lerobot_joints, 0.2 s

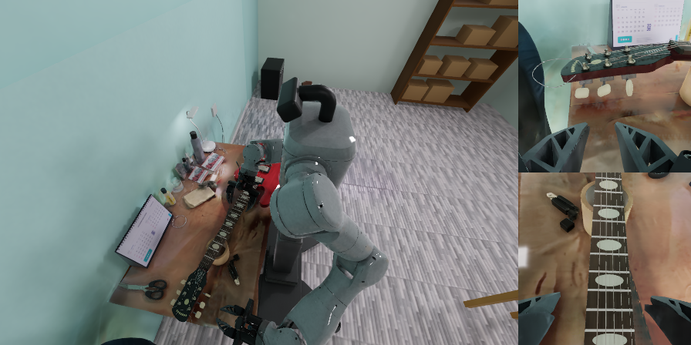R joints -114 -68 73 -132 -37 35 67, 231 -20 126, 20 59 -78, 97 -24 7, 79. L joints 132 -91 -134 -93 -11 -16 -56, 199 383 68, 90 -18 -39, -20 -98 0, 22. Camera 57 436 902, 11 -65 -75, -98 -17 0
{"right_j1.pos": -114.4, "right_j2.pos": -68.5, "right_j3.pos": 73.2, "right_j4.pos": -131.9, "right_j5.pos": -37.1, "right_j6.pos": 34.6, "right_j7.pos": 66.7, "right_grip.pos": 100, "left_j1.pos": 132.0, "left_j2.pos": -90.8, "left_j3.pos": -134.5, "left_j4.pos": -93.3, "left_j5.pos": -11.1, "left_j6.pos": -15.7, "left_j7.pos": -56.0, "left_grip.pos": 28}

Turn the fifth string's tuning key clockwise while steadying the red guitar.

{"right_j1.pos": -113.9, "right_j2.pos": -68.4, "right_j3.pos": 72.3, "right_j4.pos": -131.4, "right_j5.pos": -37.2, "right_j6.pos": 34.5, "right_j7.pos": 67.2, "right_grip.pos": 100, "left_j1.pos": 131.8, "left_j2.pos": -90.5, "left_j3.pos": -134.5, "left_j4.pos": -92.4, "left_j5.pos": -11.2, "left_j6.pos": -16.3, "left_j7.pos": -56.2, "left_grip.pos": 27}
